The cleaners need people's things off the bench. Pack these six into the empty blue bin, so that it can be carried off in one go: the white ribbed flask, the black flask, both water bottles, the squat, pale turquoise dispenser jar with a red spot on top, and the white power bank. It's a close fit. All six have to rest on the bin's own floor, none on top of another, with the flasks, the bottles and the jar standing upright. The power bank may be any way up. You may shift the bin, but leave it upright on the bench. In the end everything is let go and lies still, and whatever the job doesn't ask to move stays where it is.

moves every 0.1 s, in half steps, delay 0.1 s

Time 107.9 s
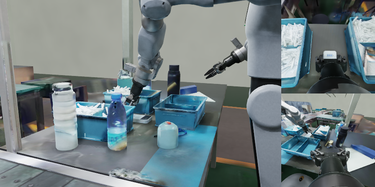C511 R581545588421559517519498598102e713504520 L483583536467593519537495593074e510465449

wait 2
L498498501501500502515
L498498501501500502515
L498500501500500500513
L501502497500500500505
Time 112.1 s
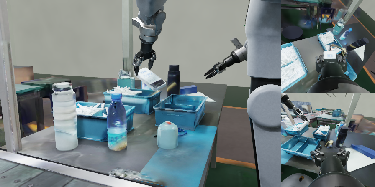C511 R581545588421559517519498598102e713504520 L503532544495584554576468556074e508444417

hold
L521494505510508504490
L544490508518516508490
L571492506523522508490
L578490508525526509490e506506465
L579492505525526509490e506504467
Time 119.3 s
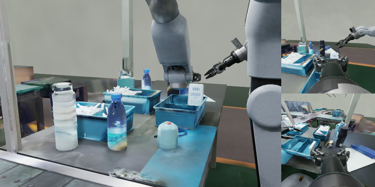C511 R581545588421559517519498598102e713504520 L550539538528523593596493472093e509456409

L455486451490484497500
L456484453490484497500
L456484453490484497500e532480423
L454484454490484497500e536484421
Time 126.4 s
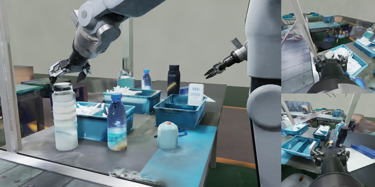C511 R581545588421559517519498598102e713504520 L438533455453566559575494566089e539445361

L491510504498498501460
L496502501498500501460
L501498502500500500460
L501498502500500500460
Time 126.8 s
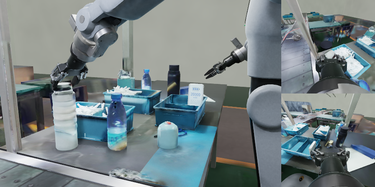C511 R581545588421559517519498598102e713504520 L436534455453566558575495566062e537444364

L501498502500500500460
L501498502500500500460
L501470502
L501444502
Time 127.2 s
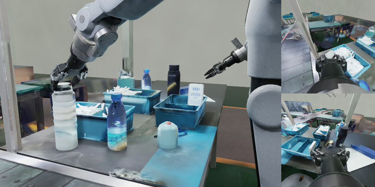C511 R581545588421559517519498598102e713504520 L437534455453567558575495566062e537444363

L499400509
L498372516504502505490
L508364525506506504490
L520374529504510505490
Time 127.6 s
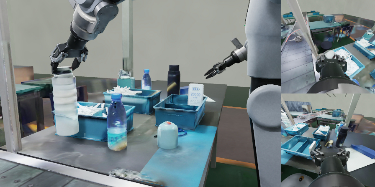C511 R581545588421559517519498598102e713504520 L438515455454568558575495566062e542444359

L536410537503514503490
L546436544503516503490
L557466546503516503490
L558472548503516503490
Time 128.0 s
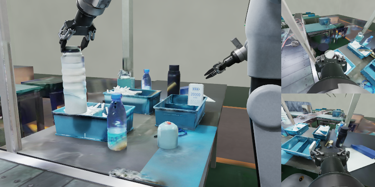C511 R581545588421559517519498598102e713504520 L445504461459568561580495559062e545444357

L557478546503516503490e509494494
L546478540503512503490
L537482533501510502490
L521486522501506502490
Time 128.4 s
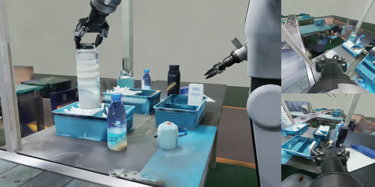C511 R581545588421559517519498598102e713504520 L455502467465567565585494552062e547444356

L516486519503506503490
L516486518503506503490
L518484519503506503490e503486501
L515486516e503482501
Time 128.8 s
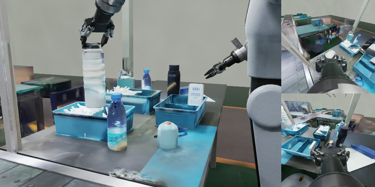C511 R581545588421559517519498598102e713504520 L459502470467567566587494549062e547443356

L510486515
L510488513501504502490
L508486514
L507486512
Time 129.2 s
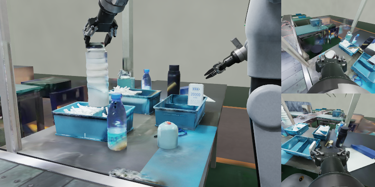C511 R581545588421559517519498598102e713504520 L462501472468567567588495548062e547441356

L506488510503502501490
L506486510e503478503
L503486507e503478503
L500486506
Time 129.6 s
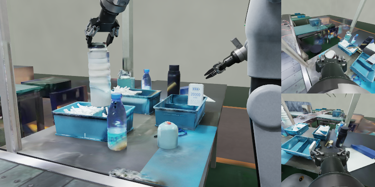C511 R581545588421559517519498598102e713504520 L463501473469567567588494547062e547439357

L498490507
L498488507
L498488505
L498488505
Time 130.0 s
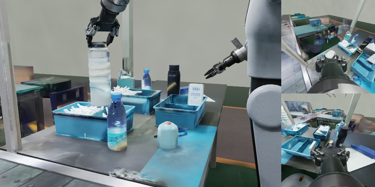C511 R581545588421559517519498598102e713504520 L463501473469567567588494547062e547438357

L498490505
L498490505
L498488505
L518488519501508504490
L537488533501512504490
L553488546503514501490
L558488550503516501490e497470510
L558486550503516503490e498464512
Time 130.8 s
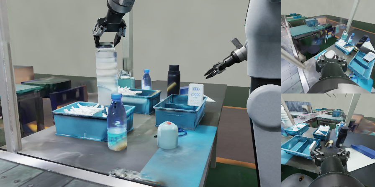C511 R581545588421559517519498598102e713504520 L472501479475567569592494539062e547436358

L560488547503516503490
L560492547503516501490
L560492547503516501490
L560490549501516502490e491462521
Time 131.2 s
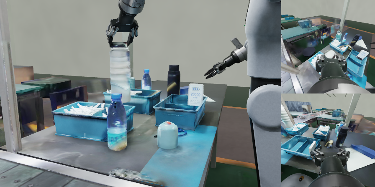C511 R581545588421559517519498598102e713504520 L482501486481567572595494531062e546431360

L560490549503516501490e491458525
L560492547501516502490
L559494546503514501490
L560490549503514501490
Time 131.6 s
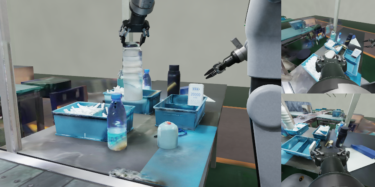C511 R581545588421559517519498598102e713504520 L493501495488567573598494521062e544424364

L560490547503514501490
L560492547503514503490
L560494547503512501490
L562492549503514501490
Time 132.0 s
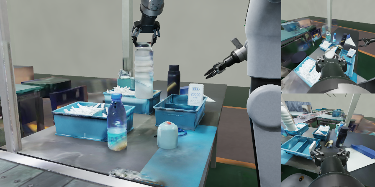C511 R581545588421559517519498598102e713504520 L504501503494567574599495513062e541420369

L560492549503514501490
L560492547503512501490
L561494547503514501490
L561494547503514501490
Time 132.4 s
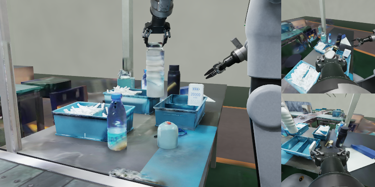C511 R581545588421559517519498598102e713504520 L516501512500567574600495504062e537415376

L560494547503512501490
L560492547503512501490
L561494547503514501490
L559494546503514501490e478494541
